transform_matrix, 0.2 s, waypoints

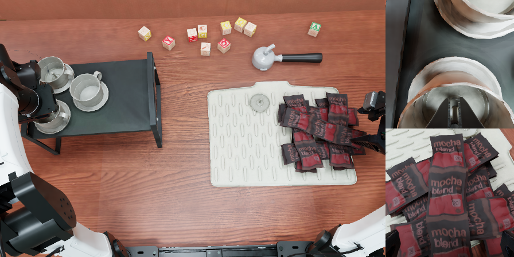R 300 -369 138, 26 58 -77, 91 -41 -1, 83. L 353 409 191, 24 6 -97, 24 -97 0, 6. Camera 25 36 895, 35 2 -94, -3 -100 -3
right matrix: 0.326 0.910 0.256 0.300 0.697 -0.414 0.585 -0.369 0.638 -0.012 -0.770 0.138; gripper: 0.083
left matrix: 0.940 0.239 0.244 0.353 0.231 -0.971 0.060 0.409 0.251 0.000 -0.968 0.191; gripper: 0.006

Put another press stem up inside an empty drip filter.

right matrix: 0.324 0.911 0.257 0.300 0.701 -0.413 0.581 -0.369 0.635 -0.008 -0.772 0.138; gripper: 0.082
left matrix: 0.940 0.236 0.246 0.353 0.227 -0.972 0.062 0.408 0.254 -0.003 -0.967 0.191; gripper: 0.012
